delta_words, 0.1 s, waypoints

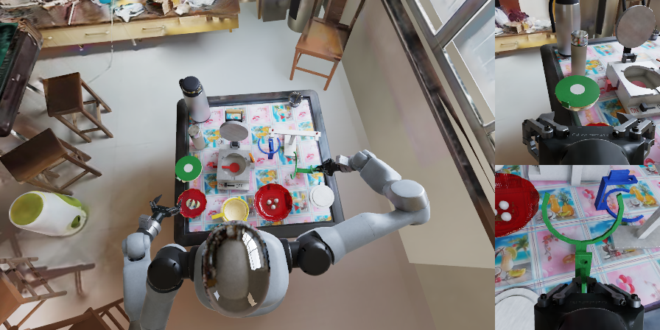R 370 1260 431, -51 84 17, 17 -10 98, 9. L -372 1145 252, 19 58 79, 97 -2 -22, 102. Camera 1361, 0 94 34, 100 0 0

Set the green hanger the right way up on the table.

R up 30 away 14 tipaway 1 ccw 6 tipright 15 close 9
